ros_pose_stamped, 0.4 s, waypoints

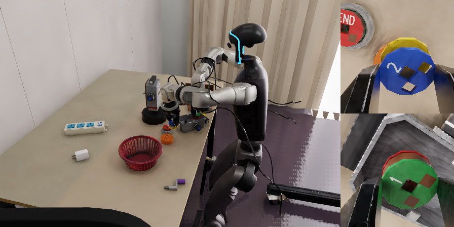R 223 -3 68, -1 -1 -100, 18 98 -1, 39. L 279 155 98, -4 -21 -98, -88 48 -7, 38. Camera -97 1120 756, 32 -80 -51, -93 -37 0
right_pose: {position: {x: 0.2229, y: -0.0028, z: 0.0677}, orientation: {x: -0.092, y: -0.996, z: 0.006, w: 0.003}}
right_gripper: {position: 0.0390}
left_pose: {position: {x: 0.2785, y: 0.1550, z: 0.0979}, orientation: {x: 0.504, y: -0.857, z: 0.084, w: 0.071}}
left_gripper: {position: 0.0385}

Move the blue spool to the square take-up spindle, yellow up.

right_pose: {position: {x: 0.2205, y: -0.0041, z: 0.0544}, orientation: {x: -0.097, y: -0.995, z: 0.008, w: 0.010}}
right_gripper: {position: 0.0000}
left_pose: {position: {x: 0.2785, y: 0.1550, z: 0.0980}, orientation: {x: 0.504, y: -0.857, z: 0.084, w: 0.070}}
left_gripper: {position: 0.0003}
